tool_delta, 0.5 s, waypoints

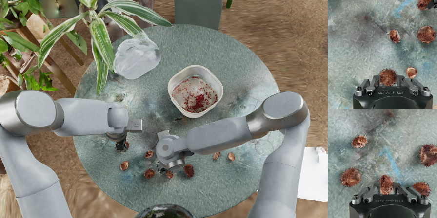R 7 1218 264, 0 100 0, 96 0 27, 26. L -171 1178 355, 0 100 0, 2 0 -100, 35. Camera 1242, -1 92 40, 100 1 0

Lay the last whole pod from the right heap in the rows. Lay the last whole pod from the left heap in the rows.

R500500504500500500474 L500500500500500500465
